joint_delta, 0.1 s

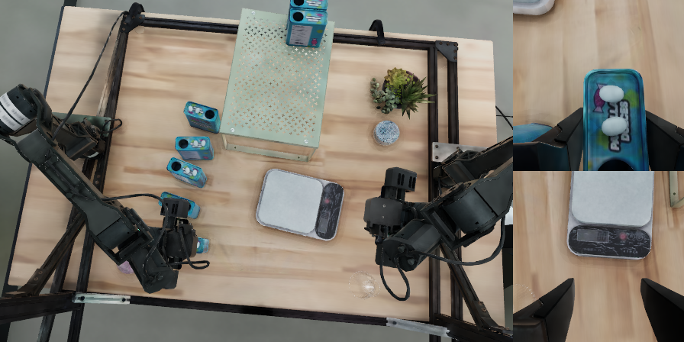R joints 41 79 73 -69 17 43, -142 -219 192, 8 39 -92, 99 -10 4, 46. L joints -47 96 63 -37 -21 -40, -227 166 92, 1 -50 -87, -100 4 -3, 35. Camera -238 21 1010, 21 1 -98, 8 -100 1

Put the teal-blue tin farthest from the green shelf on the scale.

R500500500500500500499 L520514513512506525489
